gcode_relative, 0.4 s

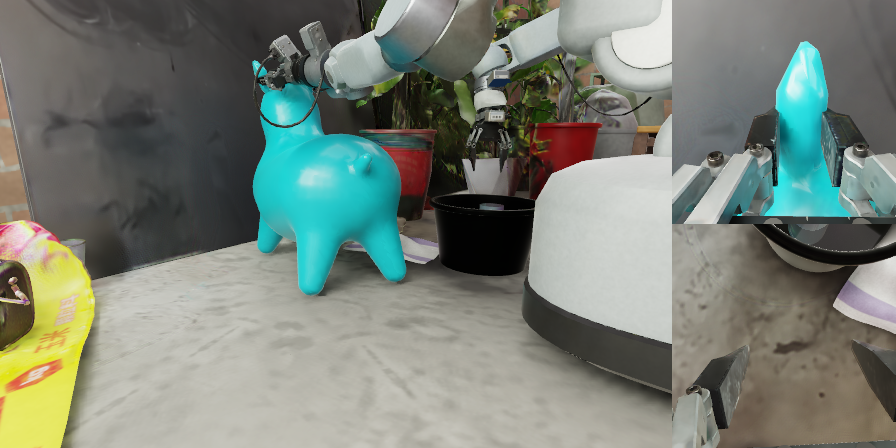R 354 -309 206, -18 26 -95, 72 69 5, 70. L 714 156 428, 100 2 0, 2 -87 50, 23. Camera -193 794 295, 70 -69 -20, -70 -71 0

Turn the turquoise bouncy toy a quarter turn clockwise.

T1 G91 G1 X0.0 Y0.0 Z0.0 A0.0 B0.0 C0.0 S71.0
T2 G91 G1 X18.9 Y33.2 Z-4.5 A-4.9 B2.5 C-0.3 S0.0
